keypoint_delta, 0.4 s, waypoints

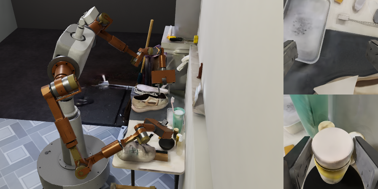R 159 1166 1347, 62 53 57, 68 0 -74, 32. L 151 1128 1670, 6 82 -57, -99 0 -11, 57. Camera 1300, 0 56 83, 100 0 0

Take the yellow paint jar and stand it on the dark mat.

R486503638465499513430499570 L498531451465505530455506487
